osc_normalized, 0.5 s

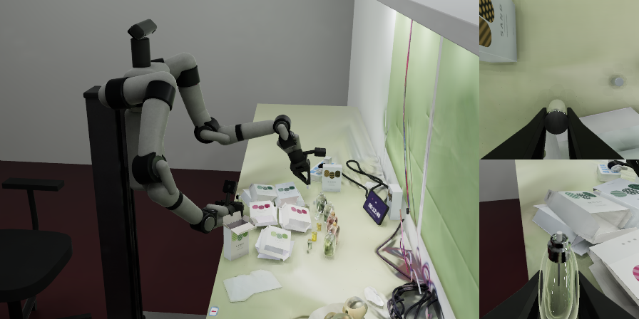R 299 4 33, 26 94 -20, 96 -27 0, 28. L 548 197 62, 42 -2 -91, -5 -100 0, 18. Camera 471 -1756 857, -9 94 -34, 100 9 0

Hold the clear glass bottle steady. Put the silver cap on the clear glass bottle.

[0.000, 0.000, 0.000, 0.000, 0.000, 0.000, 0.51, -0.097, -0.083, 0.388, -0.025, -0.254, -0.236, 0.76]
